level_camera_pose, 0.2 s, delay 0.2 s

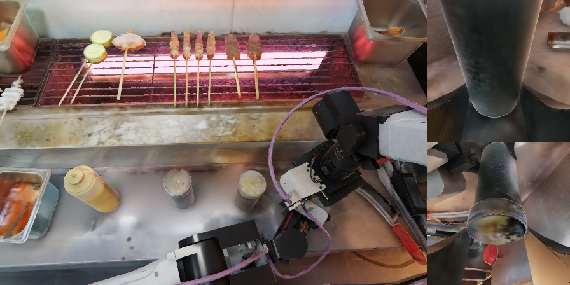R 273 560 210, 3 100 2, -48 0 88, 62. L 263 683 201, 57 -1 82, 82 0 -57, 57. Camera 708, 1 89 46, 100 -1 0
R568640302503600502452500588062 L566671300557499582582500443057

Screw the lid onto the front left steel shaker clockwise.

R567642302500600500497500600049 L566671300557499582582500443044
